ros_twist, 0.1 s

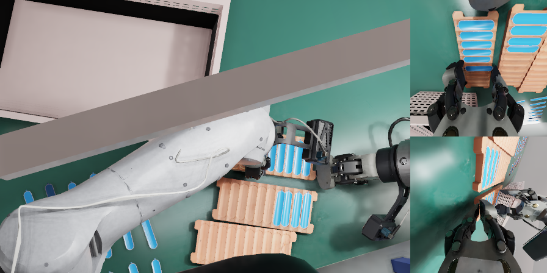R 275 -239 21, 13 80 -58, 9 58 81, 0. L 331 -149 36, -7 -20 -98, -93 36 -1, 56. Camera 205 -17 1186, 15 -4 -99, -23 -97 0

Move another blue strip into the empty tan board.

right_twist: {linear: {x: 0.000, y: 0.000, z: 0.000}, angular: {x: 0.00, y: 0.00, z: 0.00}}
right_gripper: {position: 0.000}
left_twist: {linear: {x: -0.121, y: 0.022, z: 0.026}, angular: {x: 0.01, y: -0.03, z: 0.00}}
left_gripper: {position: 0.050}
